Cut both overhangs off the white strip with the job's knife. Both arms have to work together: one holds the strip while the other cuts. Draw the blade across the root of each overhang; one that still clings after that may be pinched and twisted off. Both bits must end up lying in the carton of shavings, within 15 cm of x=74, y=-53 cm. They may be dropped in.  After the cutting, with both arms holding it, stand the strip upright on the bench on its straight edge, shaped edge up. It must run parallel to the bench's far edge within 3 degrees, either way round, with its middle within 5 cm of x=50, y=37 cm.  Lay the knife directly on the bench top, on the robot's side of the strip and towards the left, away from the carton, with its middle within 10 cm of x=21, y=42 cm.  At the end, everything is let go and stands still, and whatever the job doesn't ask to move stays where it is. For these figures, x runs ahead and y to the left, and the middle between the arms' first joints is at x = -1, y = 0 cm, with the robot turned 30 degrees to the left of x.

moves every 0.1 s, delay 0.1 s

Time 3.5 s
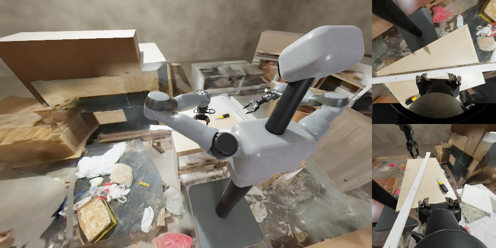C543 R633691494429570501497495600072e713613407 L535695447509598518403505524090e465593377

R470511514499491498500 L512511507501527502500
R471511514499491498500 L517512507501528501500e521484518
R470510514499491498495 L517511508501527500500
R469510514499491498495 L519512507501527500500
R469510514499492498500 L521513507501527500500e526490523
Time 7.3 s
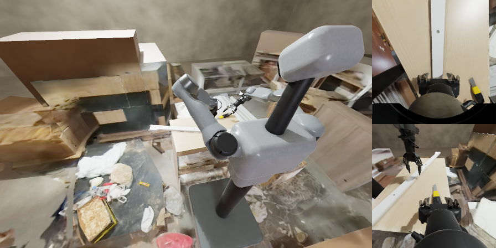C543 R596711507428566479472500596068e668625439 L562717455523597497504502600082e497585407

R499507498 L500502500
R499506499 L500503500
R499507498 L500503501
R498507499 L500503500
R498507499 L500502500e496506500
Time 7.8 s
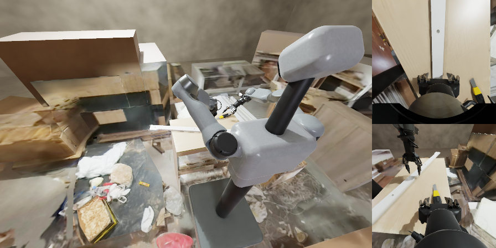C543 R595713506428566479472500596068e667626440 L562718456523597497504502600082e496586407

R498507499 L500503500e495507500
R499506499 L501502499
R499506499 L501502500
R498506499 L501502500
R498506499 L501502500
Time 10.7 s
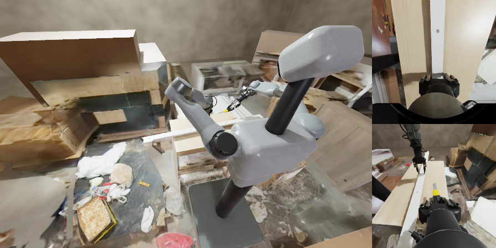C543 R602697507431570480473501596034e673614438 L552714463522597506466502594044e488588402

R515480497504500489490 L482496517501483500490
R514486495503500489490 L481496517501482500490
R513489495503500489490 L482497517501482500490e504492499
R513490495504500489490e502469492 L484496517501482500490e509487501
R512491495504500489490e500469492 L481495518501483501490
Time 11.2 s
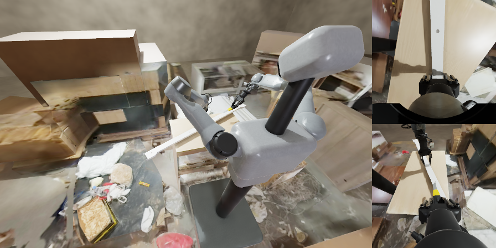C543 R611691506447583485474501596034e679599434 L544714469520597512437503578044e488586401

R513491494503500488490 L480495518501482500490
R511491494503500488490 L481496518501482500490e508491502
R511491495504500488490 L484496517501482500490e514487504
R511491495504500488490 L481495519502482501490
R511491494503500488490 L479495519502482500490
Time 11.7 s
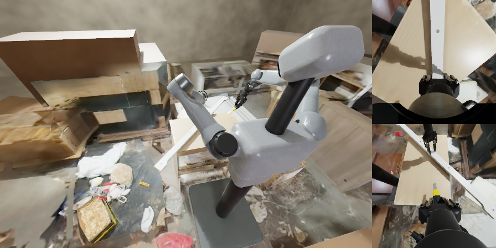C543 R618688503466593491475501597034e678586430 L535714476514598517415503553044e492582402

R510491495503500488490 L480496518501482500490e512492504
R510492495504500488490 L482496518501482500490e518489507
R511492495504500488490 L480494520502483502490
R511492494503500488490e486477493 L479494520502482501490
R511492495503500488490e483477494 L481495518502482500490
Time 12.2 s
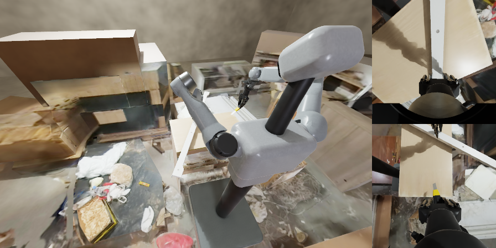C543 R626686501486599496476501597034e676577427 L526714484507598521403502523044e495581404

R512492495503500488490 L482497517501482500490e510499506
R512492495504500488490 L482496518501482501490e511500507
R512492495504500487490 L481495517502482501490
R512492494503499487490 L482496516502482500490
R511492495503499488490 L484496513501482500490
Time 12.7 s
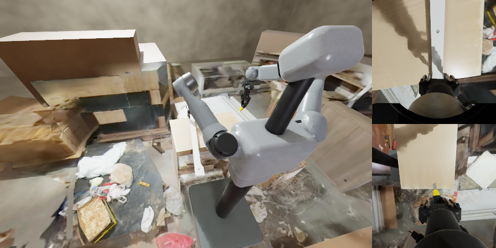C543 R633683499508600502477500597034e669568424 L517714490500598522401502490044e498582406

R512492494503500488490 L484496512501482501490
R512493494503501488490e476482493 L486495511502482501490
R512493494503500487490e473482493 L486496509502482501490
R514492495504500487490 L488496506501483501490e495507500
R512492495504500487490 L489496505501483500490e493509500
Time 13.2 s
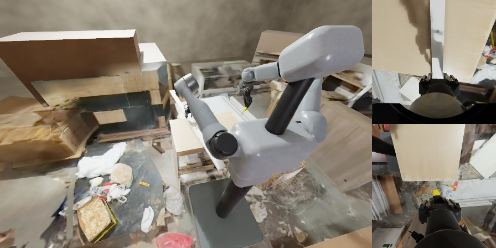C543 R640680496529596507478500598034e659561422 L510714493492598521409501458044e499585408

R512492495503500488490 L492496504502482499490
R511493495503500489490 L491496502502481500490
R510494496503500490490e477491495 L492496499501482500490
R508495496502500491490e477493496 L494496498501482500490
R507495497502500493490 L494496497501482501490e493505498
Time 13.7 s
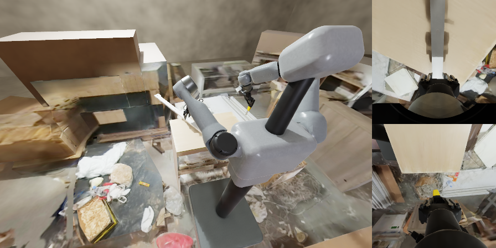C543 R647677494546588511478499598034e651557420 L505714492486598517428501431044e497588408

R505496498501500494490 L495496495501482501490e492506497
R504497499501500496490 L498497492502482499490
R502498499 L498497490501482499490
R501499499 L499497488500482500490
L499496489501482500490
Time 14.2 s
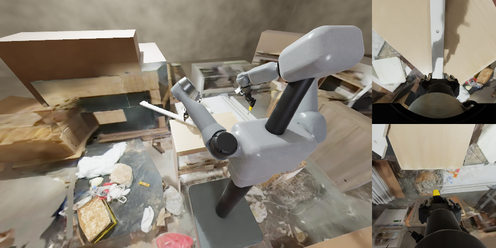C543 R649676493552585513478499598034e646556419 L502714486480597511454501411044e495589407

L500497487501483500490
Re493498499 L499497487501482500490
Re493498499 L499496488501482500490
L499496488501482500490
L499496488501483500490
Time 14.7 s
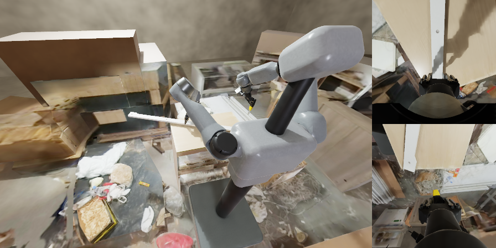C543 R649675493552585513478498598034e645556419 L501715479478597504486501401044e493590406

L499496488501483500490
L499496487501482500490
L499497487501482500490
L500503491501486500490
L500508494501490500490
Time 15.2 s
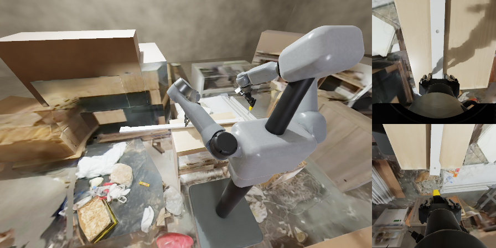C543 R649675493552584513478498598034e645556419 L500715471477597497518501402044e490590405

L500510497500495500490
L500508500e508499505
L500504504e510495505
L499501504
L498501502
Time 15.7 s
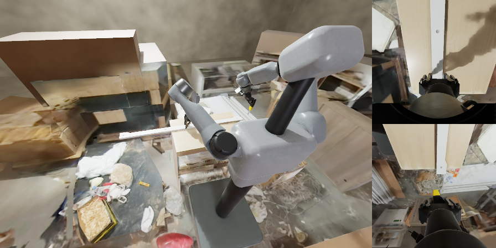C543 R649675493552585513478498598034e645556419 L500719469478597496524501403044e491591406

L498500502
L498500502
L498500501
L499500501
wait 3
L499500501501500501525
L499500501501500501525
L499500501500500501522
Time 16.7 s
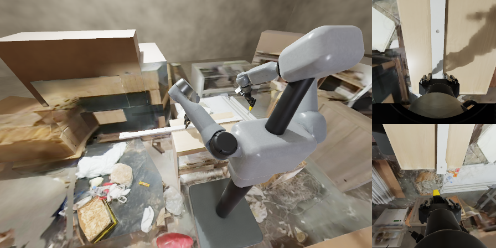C543 R649675493552585513478498598034e645556419 L500719470478597496524502403053e492591406

L499500500500500500507
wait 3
R500501500 L501498500
L503496500
R500502499 L514492504501500498500
R500503498 L526490506501500495500e511489503
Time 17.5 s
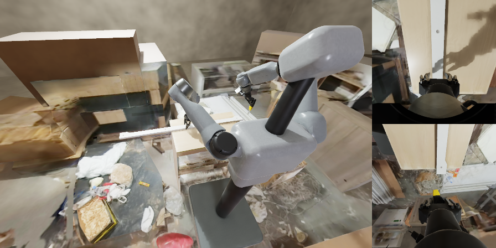C543 R649675493552585513478498598034e645556419 L501719470478598497524502403067e492591406

R500505497 L543492511503500489500e509492503
R500506497 L550496513504500486500
R499508496 L555499513504500484500
R499509496 L558500513504501483500
R498511495499501499490 L557500513504500483500
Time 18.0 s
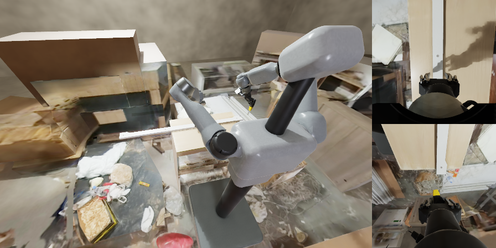C543 R649677493552584514478498598034e645556419 L525716475500600502525502403067e493591407

R498511495 L556500513504500483500
R497512495 L556500513504500483500e502513505
R497512495 L556499513504500483500e503515506
R497514494 L555499514504500484500
R497514494 L556500514503500483500
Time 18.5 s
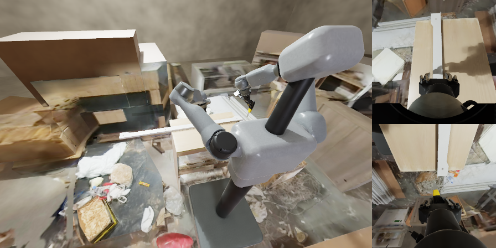C543 R648681492553584513479498598034e644558421 L555716482531595509525501403067e493598409

R498513494 L557500513503500483500
R498512494 L556500514504500483500
R498511495 L557499513504500483500
R498510495 L556500513504500483500
R499509496500501500490 L546503511503500487500
